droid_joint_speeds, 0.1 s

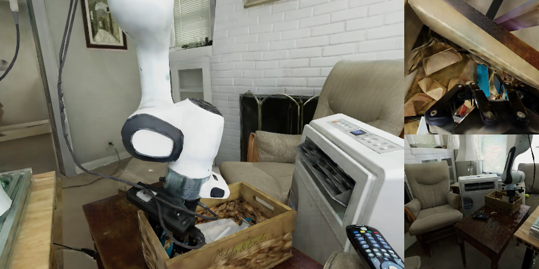R joints -27 42 6 -140 6 165 -57, 331 -96 41, -24 21 -95, -47 83 30, 35. Camera 195 -559 425, 45 86 -24, 88 -48 -6

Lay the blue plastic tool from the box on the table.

[0.02, -0.01, -0.01, -0.03, 0.01, 0.05, 0.04, 0.60]
